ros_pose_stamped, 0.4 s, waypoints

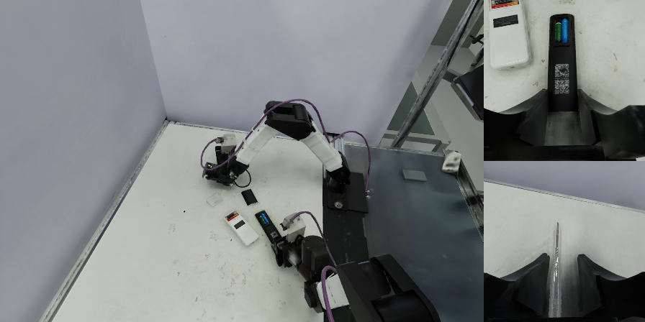R 428 -394 17, 23 -97 -10, -97 -23 5, 37. L 186 -38 19, 55 -74 -40, -80 -60 1, 40. Camera 234 381 826, 12 -67 -73, -98 -19 1
right_pose: {position: {x: 0.4284, y: -0.3939, z: 0.0175}, orientation: {x: 0.594, y: -0.447, z: 0.513, w: 0.430}}
right_gripper: {position: 0.0367}
left_pose: {position: {x: 0.1863, y: -0.0378, z: 0.0186}, orientation: {x: 0.749, y: -0.372, z: 0.489, w: 0.249}}
left_gripper: {position: 0.0403}

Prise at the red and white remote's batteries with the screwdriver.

right_pose: {position: {x: 0.4374, y: -0.3871, z: 0.0298}, orientation: {x: 0.595, y: -0.459, z: 0.524, w: 0.402}}
right_gripper: {position: 0.0361}
left_pose: {position: {x: 0.1767, y: -0.0208, z: -0.0039}, orientation: {x: 0.769, y: -0.392, z: 0.453, w: 0.222}}
left_gripper: {position: 0.0199}
